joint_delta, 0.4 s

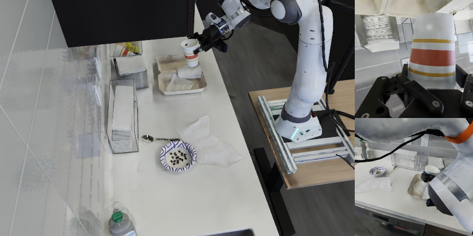R joints -26 12 -38 -129 84 92 -129, 446 -335 369, 85 46 -25, -42 89 20, 79. Camera 651 839 1284, -8 -63 -77, -99 12 0

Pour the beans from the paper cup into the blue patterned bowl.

R536444521448480531517501
